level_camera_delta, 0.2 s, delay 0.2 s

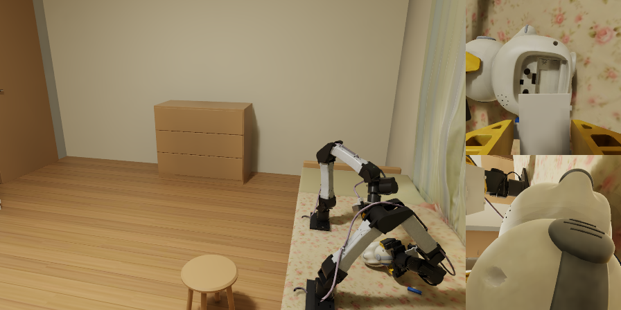R 637 814 1207, -28 33 90, 30 92 -25, 88. L 627 746 1341, -17 82 -55, -33 47 81, 40. Camera 900, 0 30 95, 100 0 0

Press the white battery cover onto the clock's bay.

R499503498497498498493 L487520478496514499494
